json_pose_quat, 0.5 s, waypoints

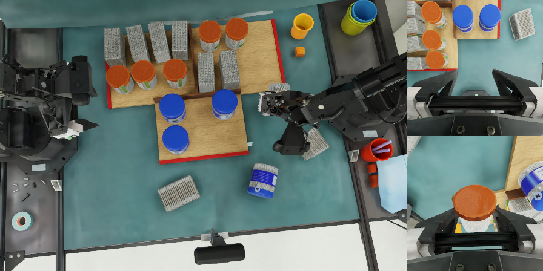R 25 -216 91, 43 7 -90, 11 99 13, 58. L 1 247 247, -1 -40 -92, -100 0 1, 66. Camera -236 12 930, 21 -1 -98, -10 -99 -1
{"right": {"position": [0.025, -0.216, 0.091], "rotation": [0.215, 0.070, 0.973, 0.049], "gripper": 0.058}, "left": {"position": [0.001, 0.247, 0.247], "rotation": [0.146, 0.693, -0.692, 0.142], "gripper": 0.066}}

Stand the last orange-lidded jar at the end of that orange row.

{"right": {"position": [0.076, -0.212, 0.123], "rotation": [0.248, 0.351, 0.878, 0.212], "gripper": 0.038}, "left": {"position": [0.000, 0.247, 0.247], "gripper": 0.067}}
